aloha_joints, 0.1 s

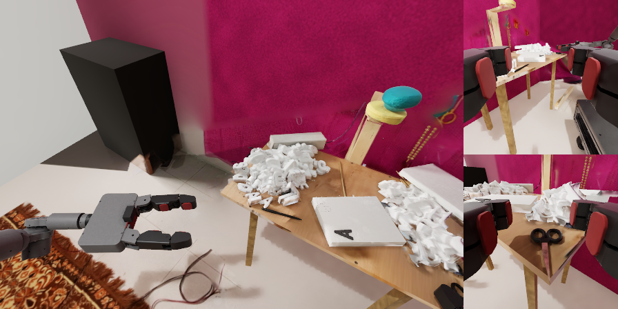R joints 53 -75 115 47 -22 78 -149, 341 -636 55, 99 13 -10, 13 -99 0, 106. L joints -118 -64 147 -29 29 -90 -44, 512 123 129, 1 -100 -1, -100 -1 -4, 106. Torso joints 434. Base. Camera 133 -2 718, 76 -1 -65, -1 -100 0
[-2.064, -1.120, 2.574, -0.500, 0.504, -1.569, -0.761, 1.00, 0.933, -1.300, 2.011, 0.826, -0.376, 1.359, -2.607, 1.00, 0.434, 0.000, 0.000, 0.000]

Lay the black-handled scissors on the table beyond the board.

[-2.064, -1.120, 2.574, -0.500, 0.504, -1.569, -0.761, 1.00, 0.953, -1.295, 2.009, 0.787, -0.375, 1.384, -2.619, 1.00, 0.434, 0.000, 0.000, 0.000]
